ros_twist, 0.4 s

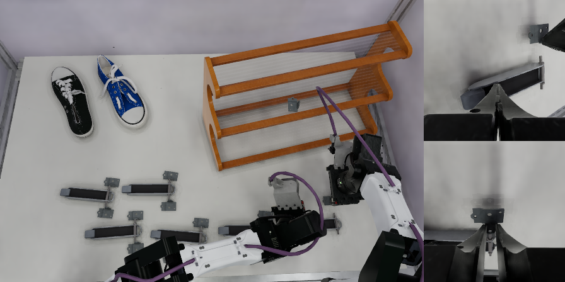R 261 -378 44, 21 0 -98, 3 -100 1, 14. L 207 -283 32, 55 -49 -67, -11 -84 53, 0. Camera 7 2 1003, 41 -5 -91, -4 -100 4

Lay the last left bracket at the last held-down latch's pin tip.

right_twist: {linear: {x: -0.007, y: 0.003, z: -0.010}, angular: {x: 0.00, y: 0.01, z: 0.01}}
right_gripper: {position: 0.000}
left_twist: {linear: {x: -0.001, y: 0.000, z: 0.000}, angular: {x: 0.00, y: 0.00, z: 0.00}}
left_gripper: {position: 0.000}
